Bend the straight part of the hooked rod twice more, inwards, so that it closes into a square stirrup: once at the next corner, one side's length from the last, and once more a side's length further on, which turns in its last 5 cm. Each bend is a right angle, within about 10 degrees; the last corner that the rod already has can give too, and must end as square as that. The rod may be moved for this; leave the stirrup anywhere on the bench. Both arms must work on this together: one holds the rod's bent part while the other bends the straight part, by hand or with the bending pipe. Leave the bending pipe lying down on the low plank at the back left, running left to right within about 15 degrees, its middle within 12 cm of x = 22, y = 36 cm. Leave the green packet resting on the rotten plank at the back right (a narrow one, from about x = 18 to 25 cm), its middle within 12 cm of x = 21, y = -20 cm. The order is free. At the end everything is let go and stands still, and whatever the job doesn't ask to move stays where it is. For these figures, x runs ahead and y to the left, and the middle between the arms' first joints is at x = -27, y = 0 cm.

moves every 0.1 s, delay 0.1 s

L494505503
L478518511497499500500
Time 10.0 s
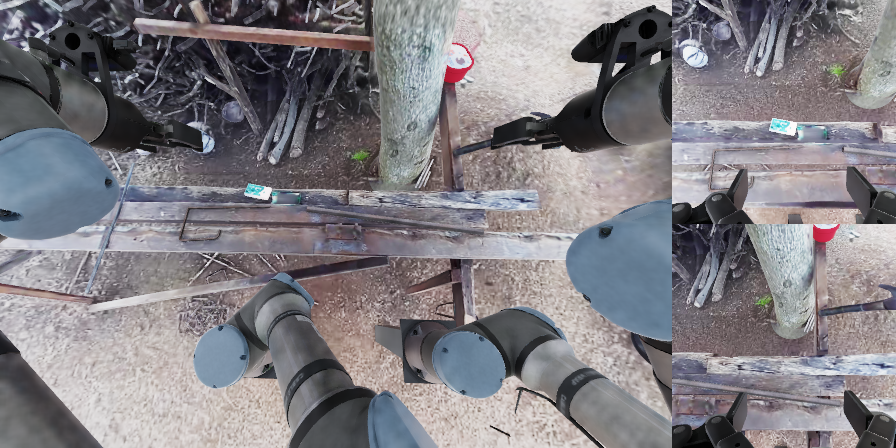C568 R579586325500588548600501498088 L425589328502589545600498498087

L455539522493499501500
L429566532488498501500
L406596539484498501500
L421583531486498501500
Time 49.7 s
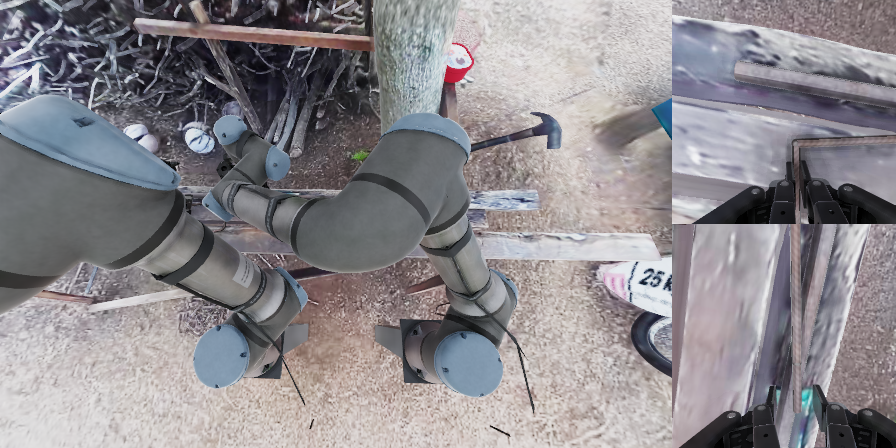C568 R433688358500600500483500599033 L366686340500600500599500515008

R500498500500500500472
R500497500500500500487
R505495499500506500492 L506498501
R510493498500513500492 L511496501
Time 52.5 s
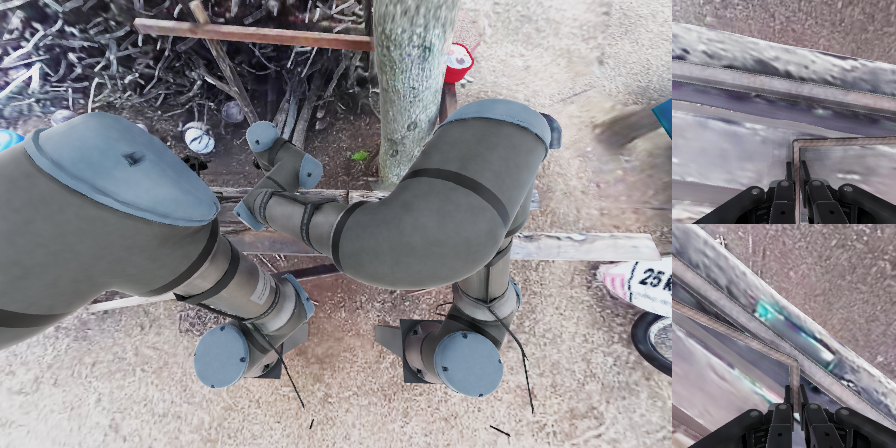C568 R455687351501600500582500558009 L391685341500600500599500515008

R510498499500520501492 L517499501
R509498499500518501492 L515499501
R508498499500517500492 L514500501
R507498499500515500492 L513500501
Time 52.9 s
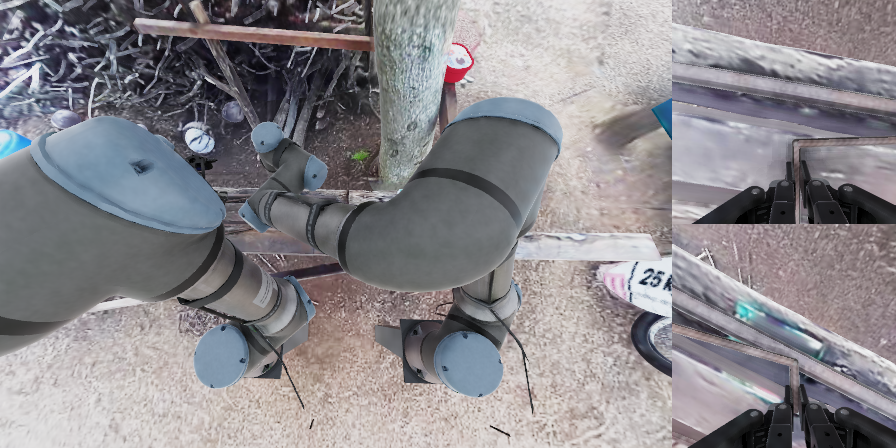C568 R458687351501600500590500543009 L395685342500600500599500515008

R506498499500514500492 L512500501
R506499500501513500492 L511500501
R505499500501511500492 L510500501
R505499500501510501492 L509500501
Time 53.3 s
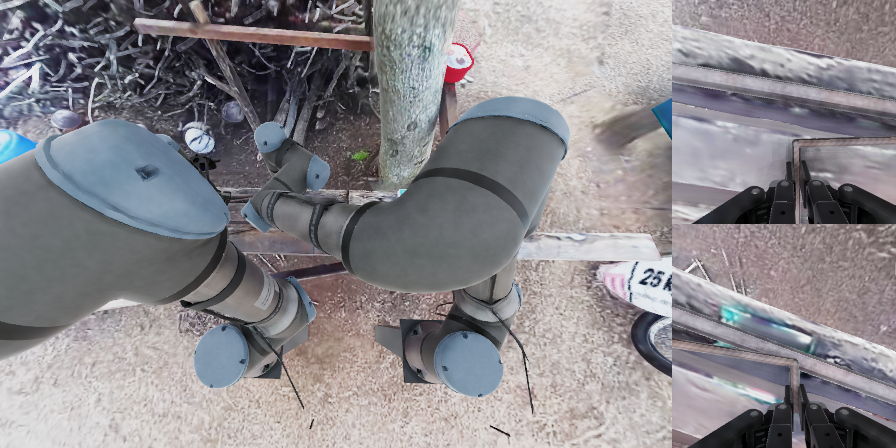C568 R460687350501600500595499532009 L397685342500600500599500515008

R504498500500508501492 L507500500
R503499500500508501492 L507500500
R502499500500507501492 L506500500
R502499500500507500492 L506500500
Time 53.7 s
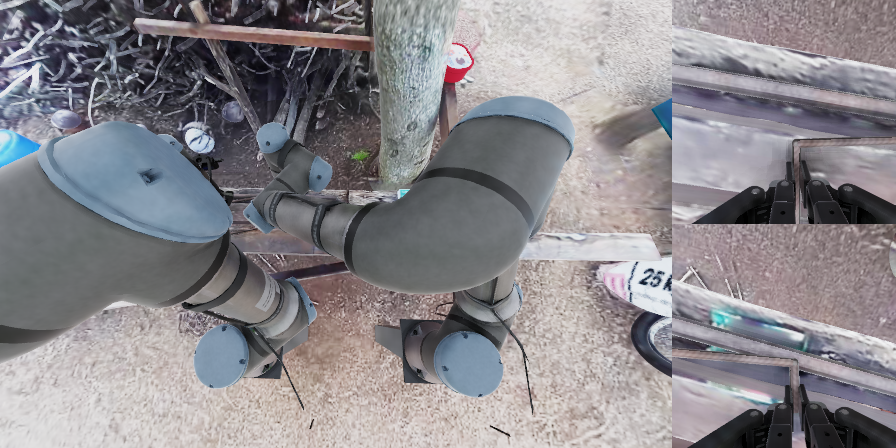C568 R461687350501600500597499525009 L399685342500600500599500515008

R502499500500506500492 L505500500
R502499500500506500492 L505501500
R502499500500505500492 L505501500
R502499500501505500492 L505501501
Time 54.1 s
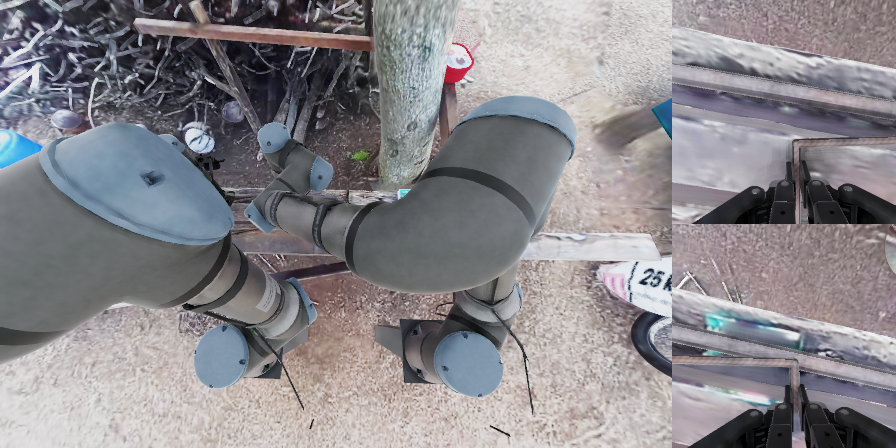C568 R461687350501600499598499520009 L400685342500600500599500515008

R502499500501505501492 L505501501
R502499500501505501492 L505501501
R502500501501505501492 L505501500
R502499501500505501492 L505501500
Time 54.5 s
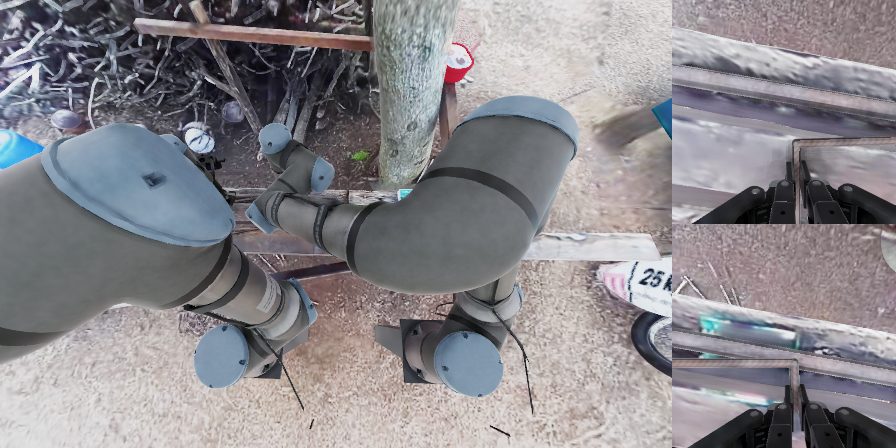C568 R462687350501600500599499516009 L401686342500600500599500515008

R502499501500505500492 L505501500
R502499501500505500492 L505501500
R501499501500504500492 L504501500
R501499500500503500492 L503500500
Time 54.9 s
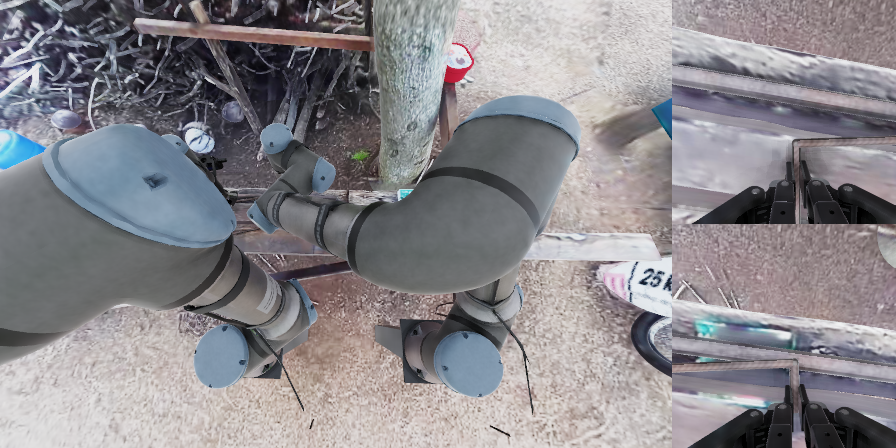C568 R463687350501600500599499512009 L402686342500600500599500515008

L502500500
hold
hold
hold
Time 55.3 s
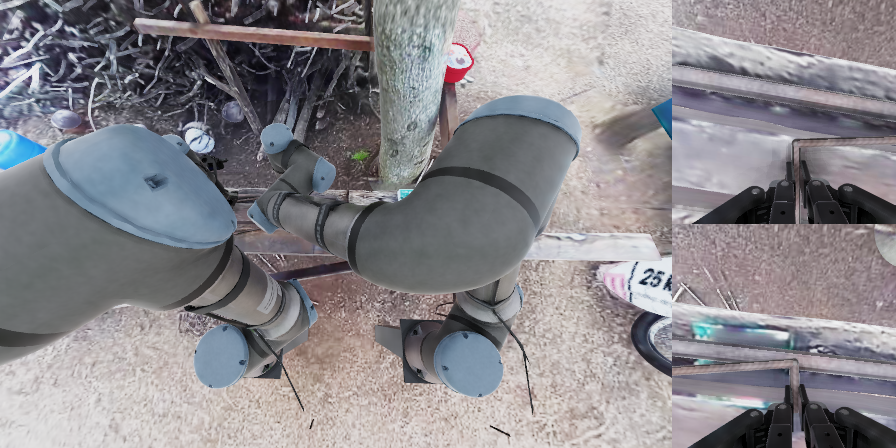C568 R463687350501600499600499510009 L403686342500600500599500515008

hold
hold
R499499500500500501518
R499499500500500501518
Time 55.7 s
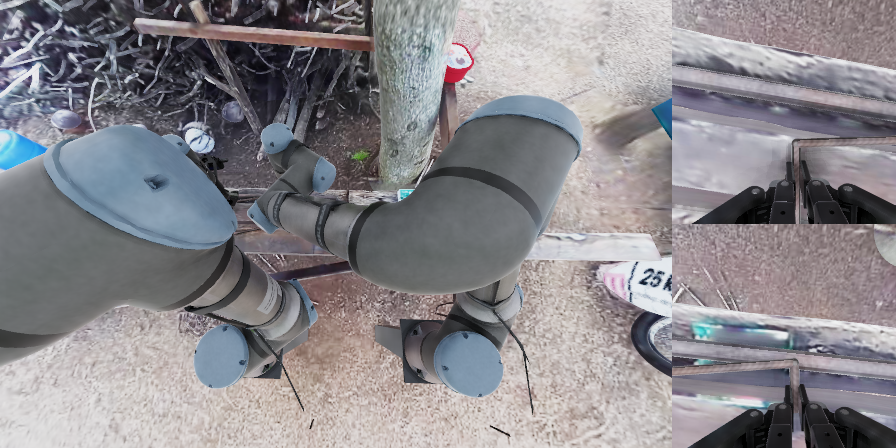C568 R463687350501600500600499509009 L403686342500600500599500515008

R499499500500500501518
R499500500500500500518
R499494500500500500515
R500488500
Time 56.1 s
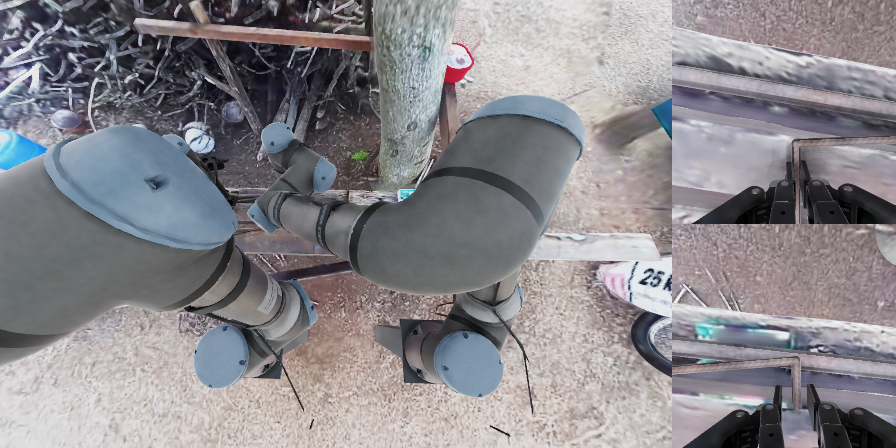C568 R463687350500600500600500509027 L403686342500600500599500515008

R499487501500491500500
R497487502500483500500
R493491503500474500500
R490495503500469500500
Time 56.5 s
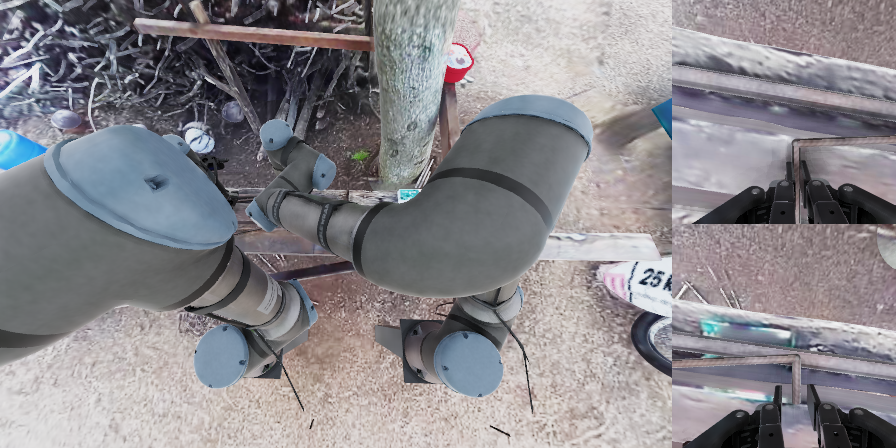C568 R463684350500600500599500515027 L403686342500600499599500515008

R486497505500466500500
R483500505500465500500
R480502506500465499500
R479502506500465499500
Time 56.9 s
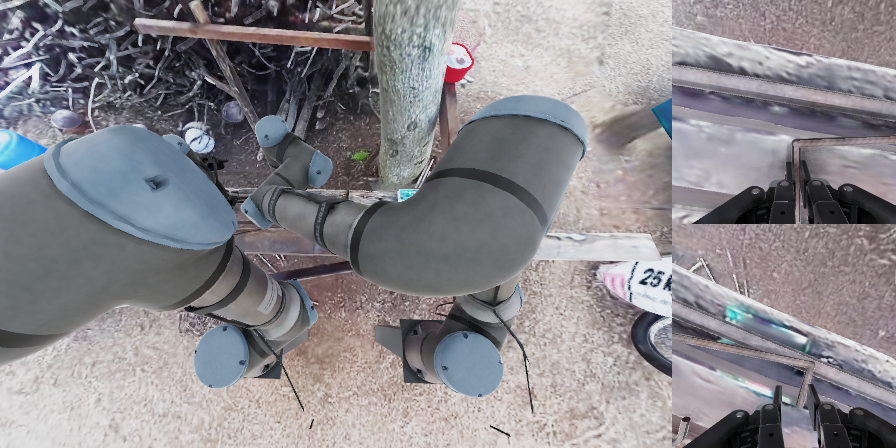C568 R460682351500600500591500540027 L403686342500600499599500515008

R482502505500473499500
R483502505500474499500
R483502505500475500500
R485503505500478500500
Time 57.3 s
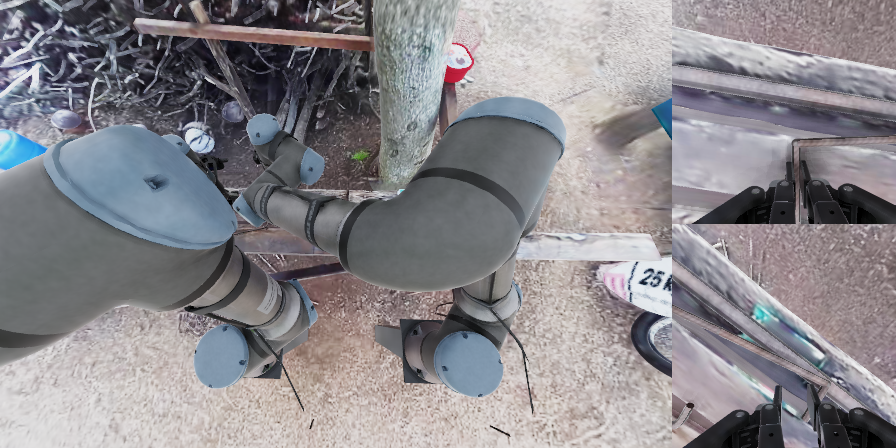C568 R455682353500600500579500562027 L403686342500600500599500515008

R485503505500477500500
R485503505500477500500
R486502504500477499500
R486502504500476499500
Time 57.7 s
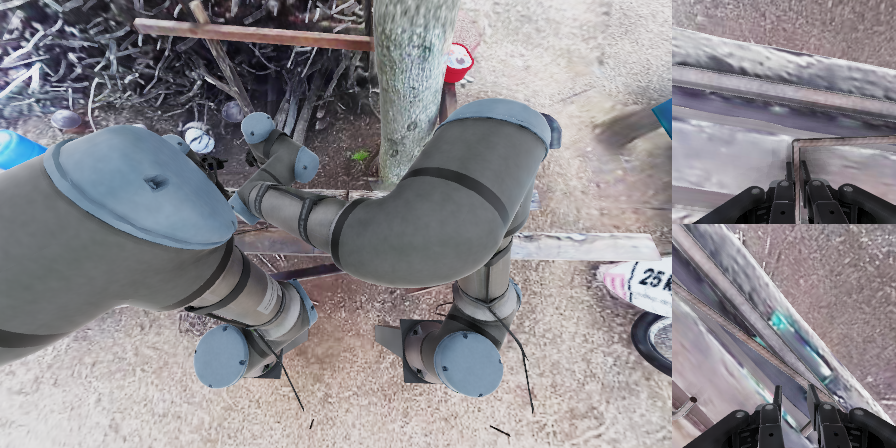C568 R452682354500600500565500576027 L403686342500600500599500515008

R487502504500475499500
R489502503500476499500
R490503503500474500500
R492503502500471500500
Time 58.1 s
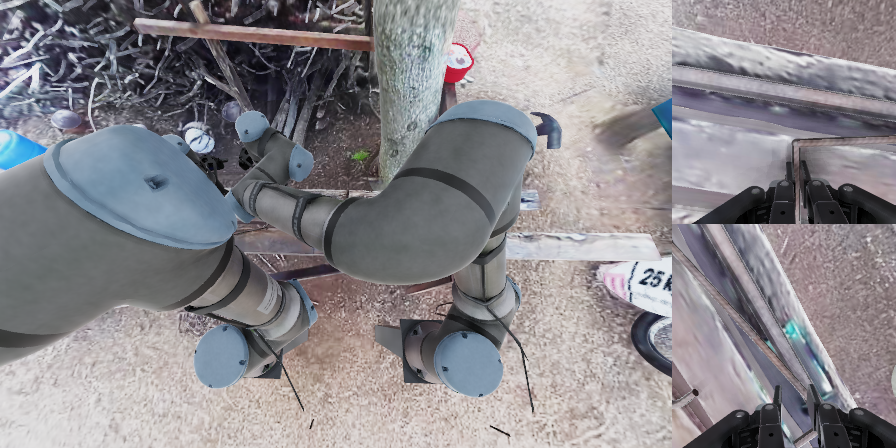C568 R448682355500600500549500587027 L403686342500600500599500515008

R494503501500468500500
R496503500500466499500
R498504500500467499500
R499506500500469499500
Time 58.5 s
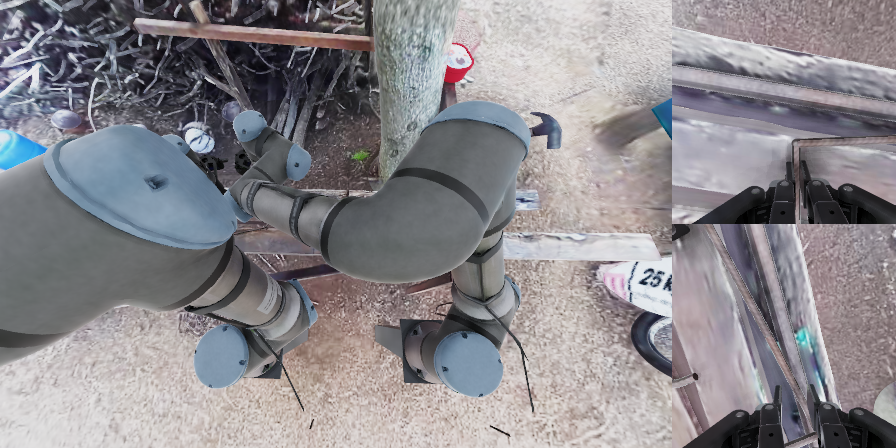C568 R447682356500600500526500597027 L403686342500600500599500515008

R500507500500473499500
R500508500500476499500
R499508500500479500500
R500508500499482500500
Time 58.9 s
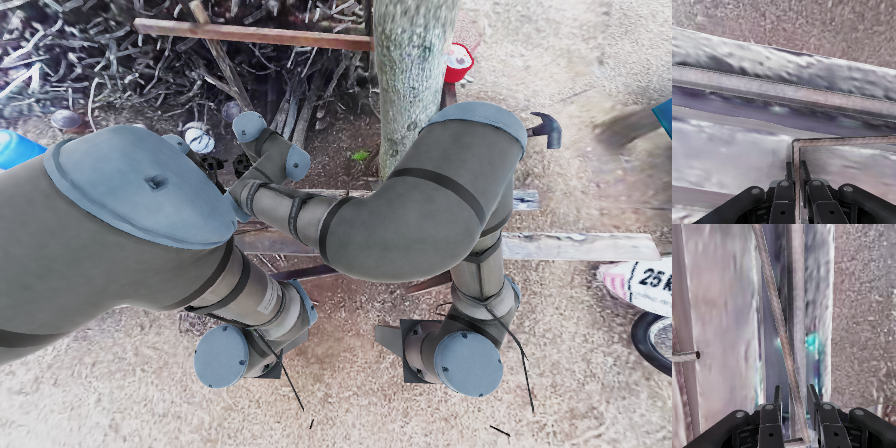C568 R447683356500600501503499600027 L403686342500600500599500515008

R500508499499484500500
R501508499499486499500
R501508499500490499500
R501508500500493499500
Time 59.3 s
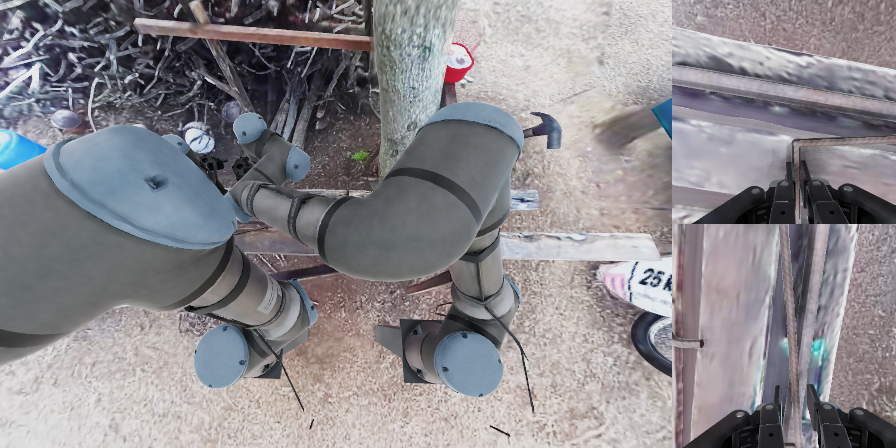C568 R446684356500600500489500599027 L403686342500600500599500515008

R501508500500496499500
R501508500
R501508499
R501508499
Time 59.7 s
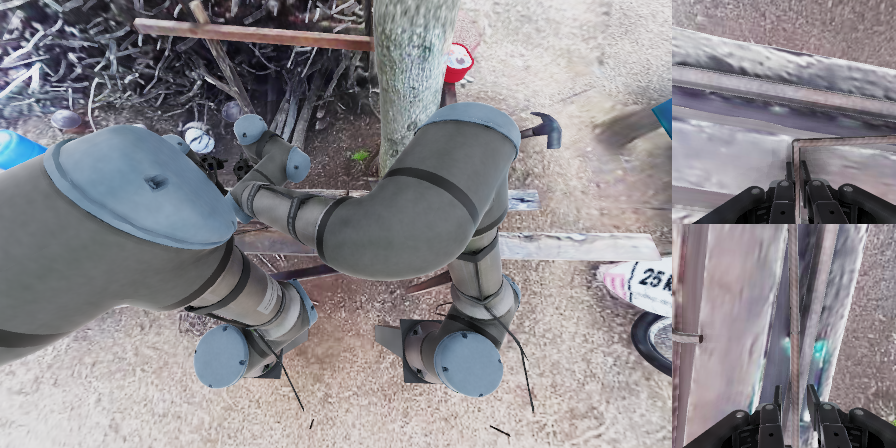C568 R447685356500600500484500599027 L403686342500600500599500515008

R501507499
R500507499
R500507499
R500507499
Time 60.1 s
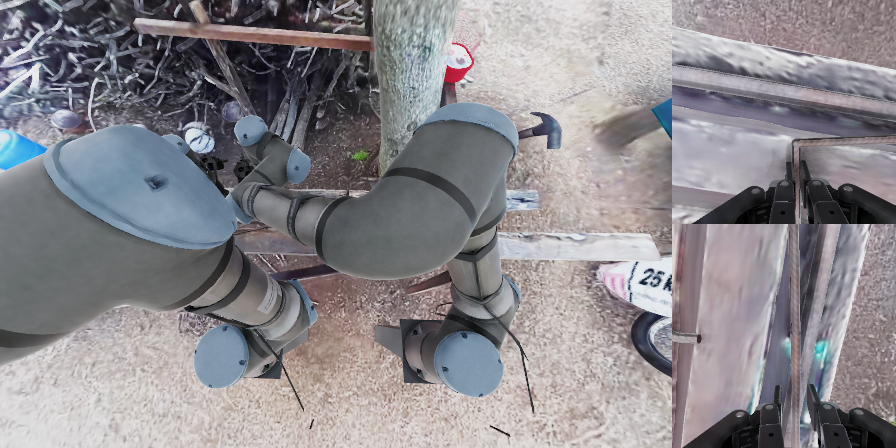C568 R447686356500600500484500599027 L403686342500600500599500515008

R500506499
R501505499
R501504499
R501504499
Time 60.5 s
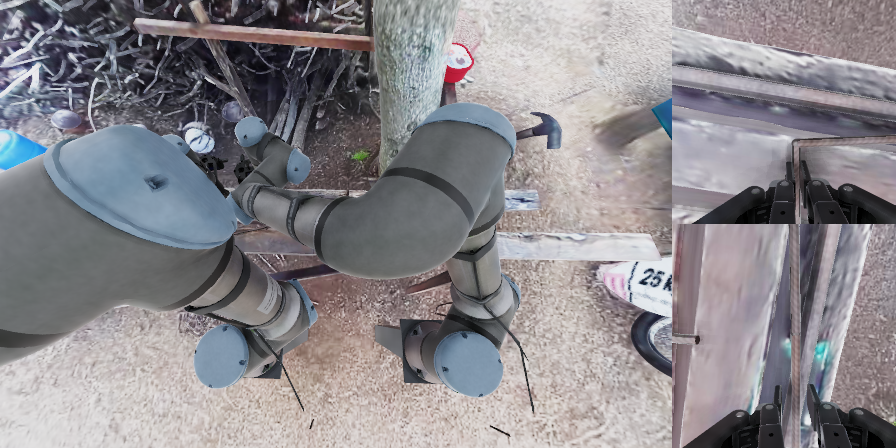C568 R447687356500600500484500599027 L403686342500600500599500515008

R501503499
R500502500
hold
hold
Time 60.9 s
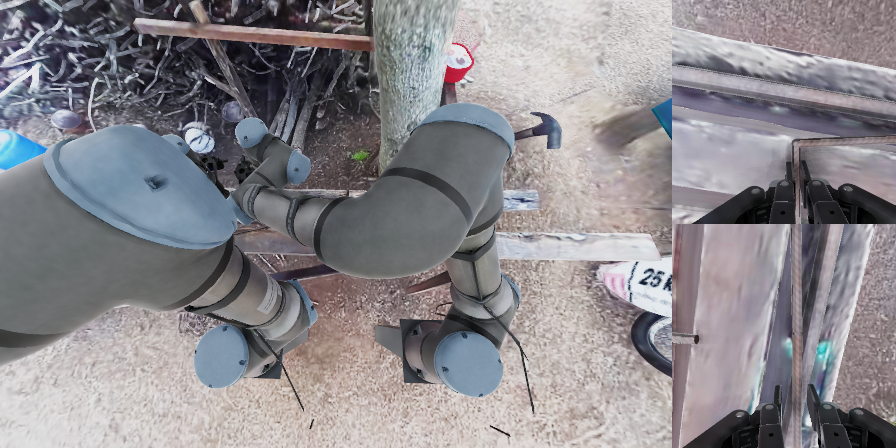C568 R447688356500600500484500599027 L403686342500600500599500515008

hold
hold
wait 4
R500500500500500501473
R500500500500500501473
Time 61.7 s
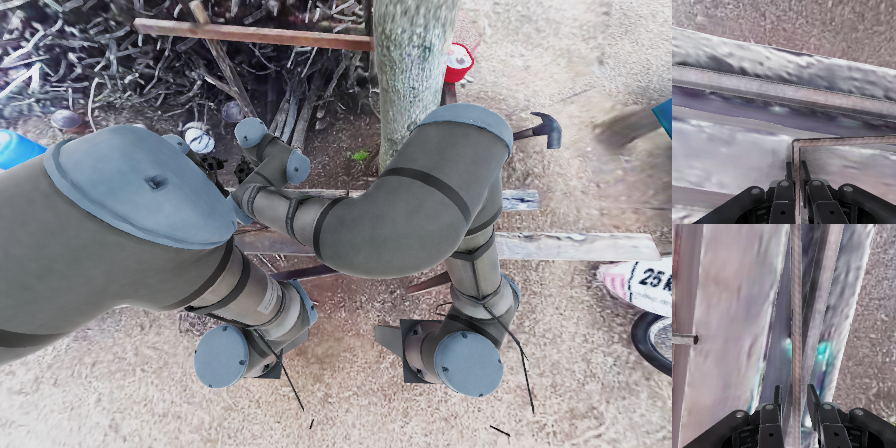C568 R447688356501600500484500599027 L403686342500600500599500515008

R500500500500500501473
hold
R501499500500500500482
R501498500500500500491
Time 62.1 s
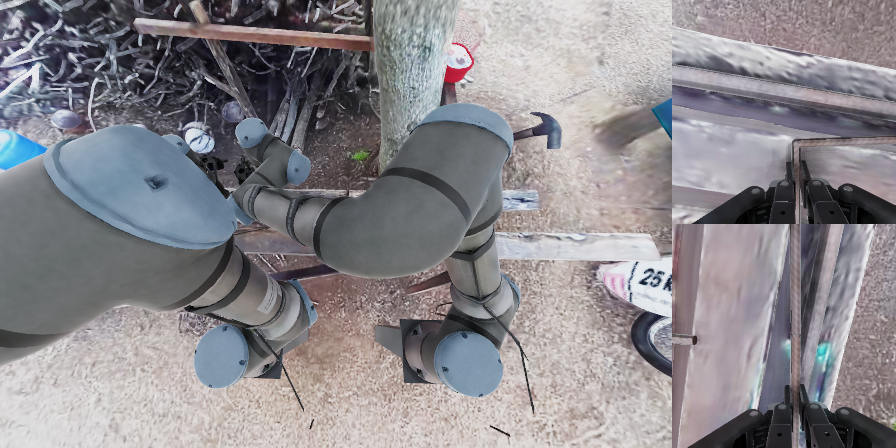C568 R446688356500600500484500599009 L403686342500600500599500515008

R503495497500508500491 L502499500
R504492493500516500491 L503497499
R506493489500523499491 L505497498
R507494486500528499491 L507497497500499500492
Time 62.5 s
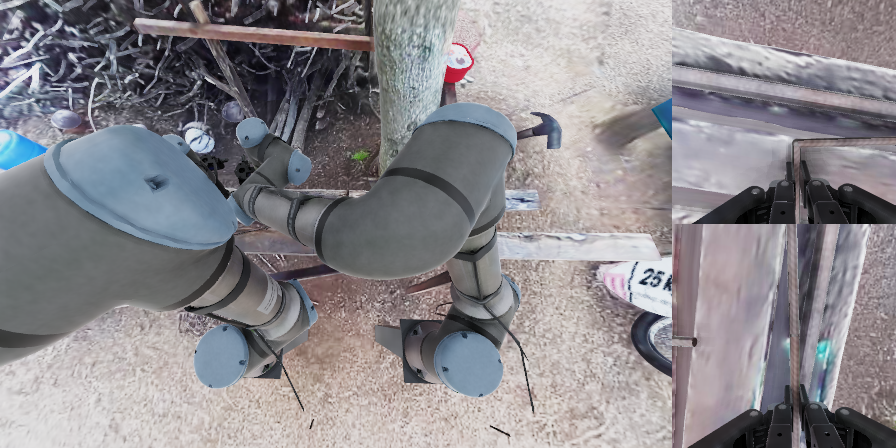C568 R447687355500600500489500599009 L403686342501600500599500514008

R508496483500531499491 L509498496
R509498482500532500491 L512499495500498500492
R510499481500533500491 L514499495
R510499480500533500491 L516499494500498500491
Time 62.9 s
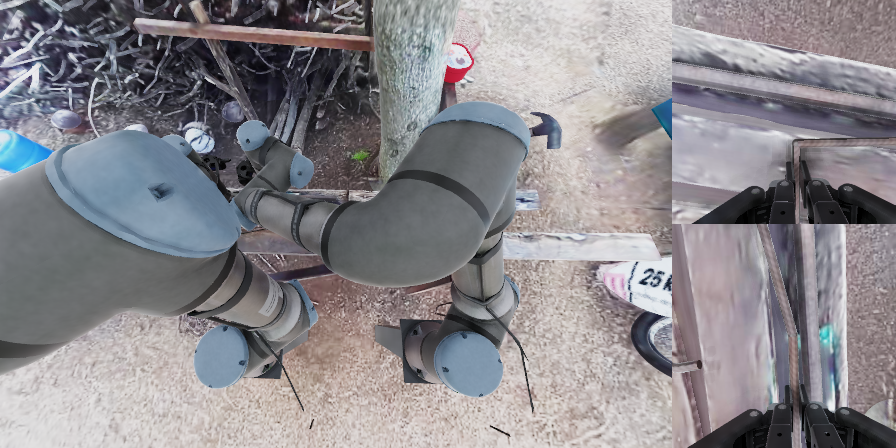C568 R449686351500600500514500599009 L405685341501600500599499515008

R511499479500533500491 L517499494
R511499479500533500491 L518500493500498500491
R511499479500533500491 L520500493
R511499479500533500491 L521500492500498500491
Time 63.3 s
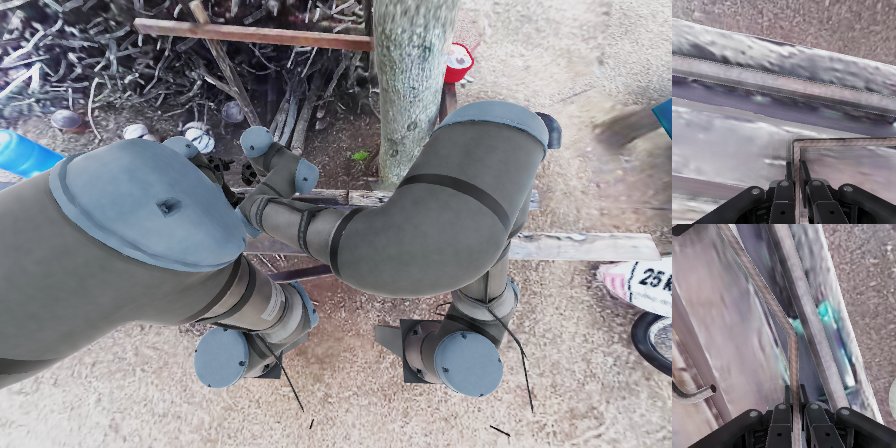C568 R452686346500600500540500592010 L409685340501600499599499517008

R511499480500532500491 L522499492
R511499480501532500491 L523499492500498500491
R508499484501525500491 L519499494
R508500485501524500491 L519500493
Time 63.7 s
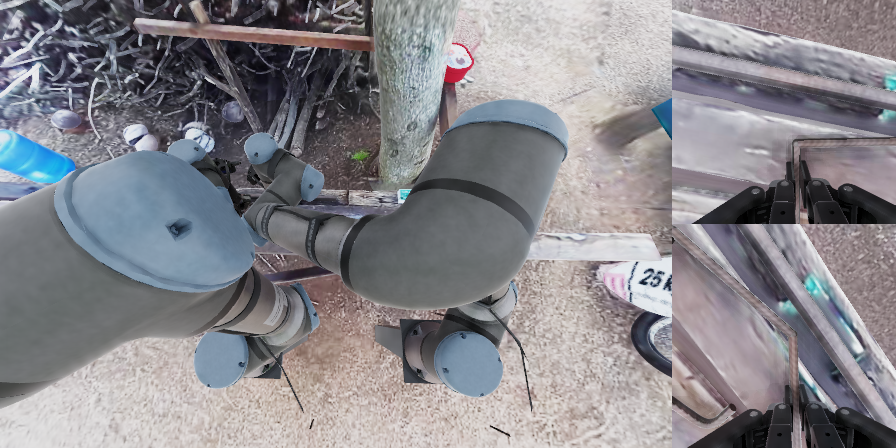C568 R455686342500600500563500578010 L414685338501600499598499518008

R508500486500523500491 L519500493500498500491
R507500487500520500491 L517500494
R507499488500520500491 L518499494
R507499488500519500491 L518499494
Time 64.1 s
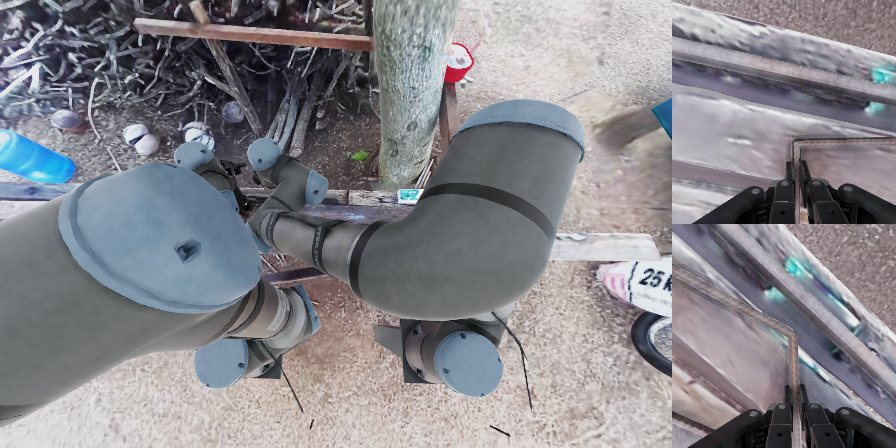C568 R457686338500600500577500564010 L419685336501600499598499519008

R506499489500519500491 L517499494500499501491
R505499490500516500491 L515499495
R504500491500515500491 L514500495
R504500492500513500491 L513500496500499500491
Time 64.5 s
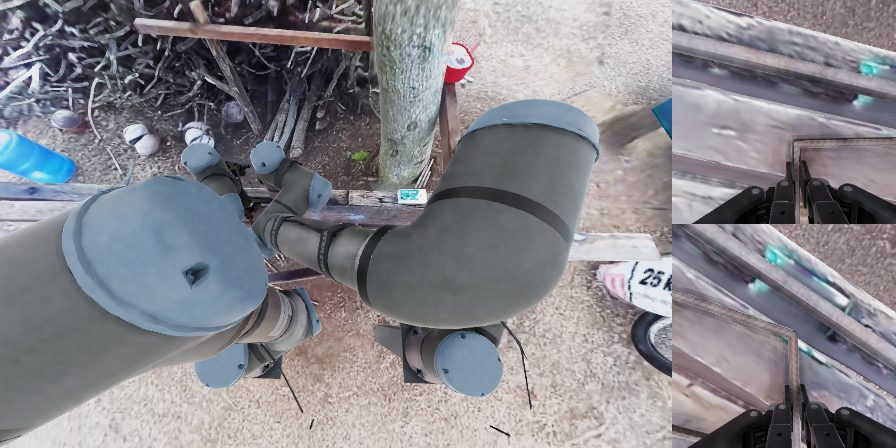C568 R459686336501600500586500552009 L423685335500600499598500520008

R504500493500513500491 L513500496
R503499493500512500491 L512500496
R503499494500511500491 L511499496
R502499494500510500491 L510499497
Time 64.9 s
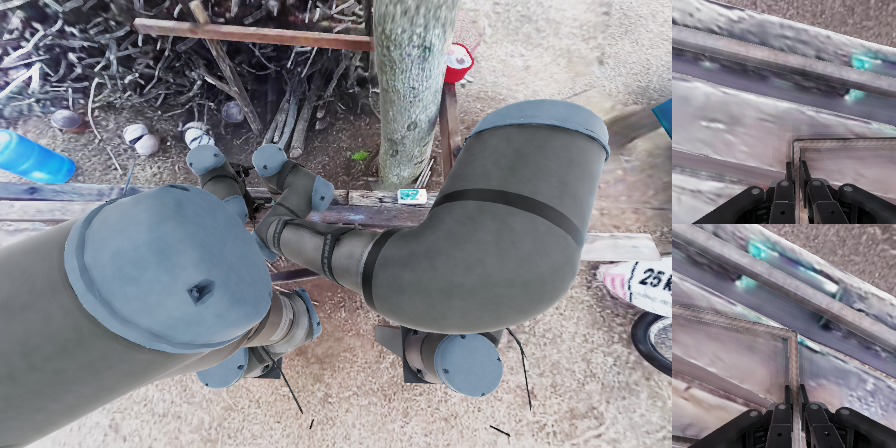C568 R461686334501600500591499542009 L425685334500600499598500521008

R501499495500507500491 L508499497
R501500496500506500491 L508500498
R501500496500506500491 L507500498
R501500497500506500491 L507501498500499500491
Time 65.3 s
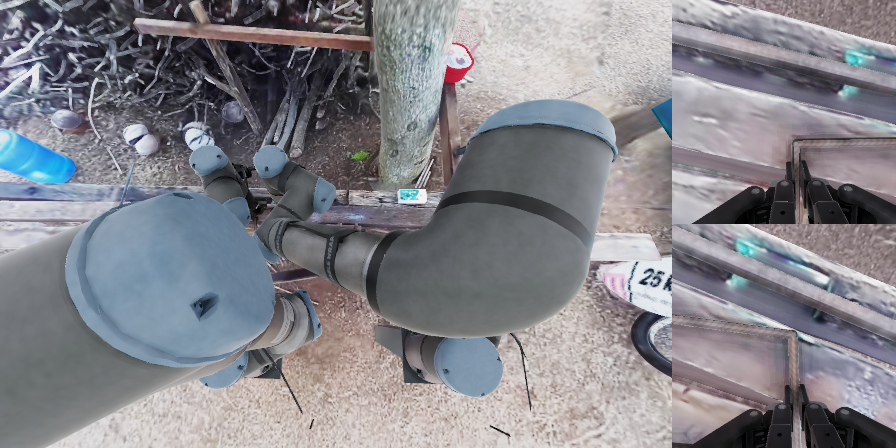C568 R461686333501600500594499535009 L427685333500600499598500521008

R501500497500506501491 L507501498
R500500497500505501491 L507501498
R500500497500504501491 L506500498
R500500497500504500491 L505500499
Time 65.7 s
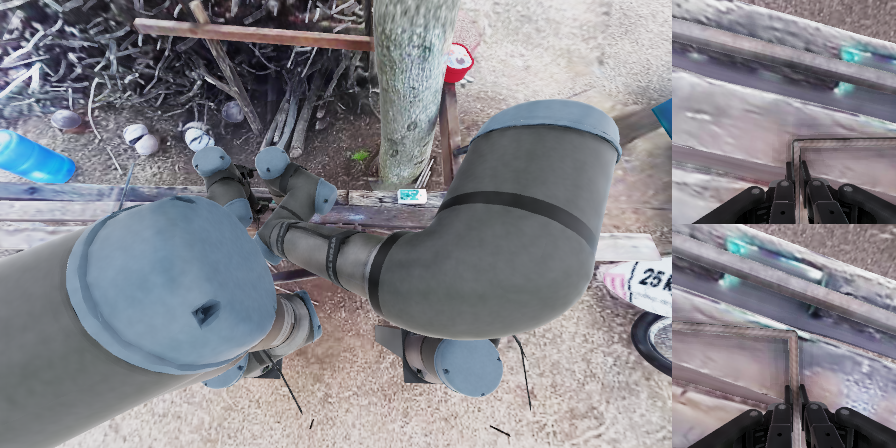C568 R462687332501600500595499531009 L429685333500600499598500522008

R500500498500504500491 L505500499
R500500498500504500491 L505500499
R500500498500504500491 L505500499
R500500497500504500491 L504500499
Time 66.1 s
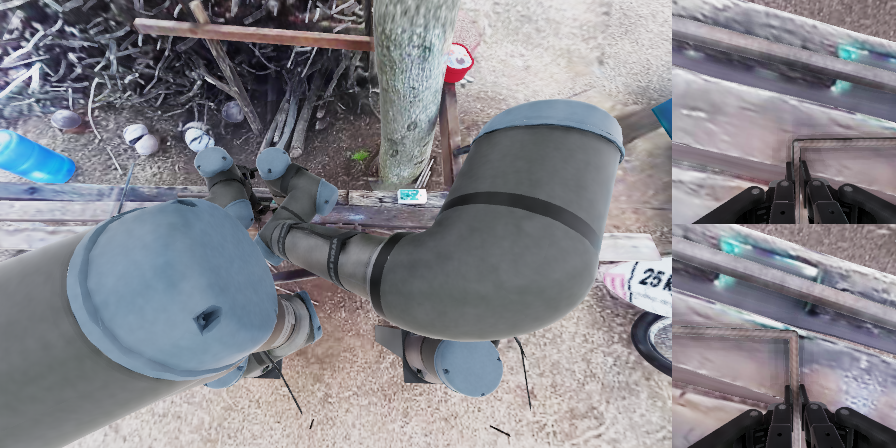C568 R463687332501600500596500528009 L430686332500600499598500522008

R500500497501504500491 L504500499
R500500497501504500491 L504500499
R500500498501503500491 L504500499
R500500498500503500491 L505500499
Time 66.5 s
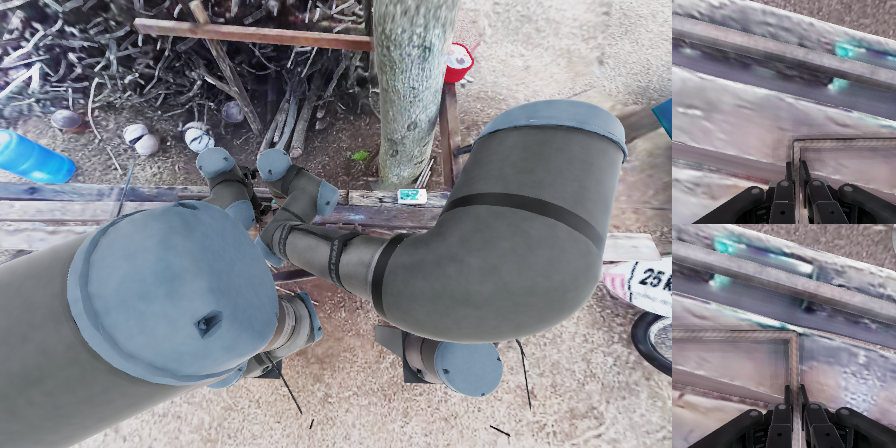C568 R463687331501600500597499524009 L431686332500600499598500522008

L504500499
L503500499
L502500499
hold
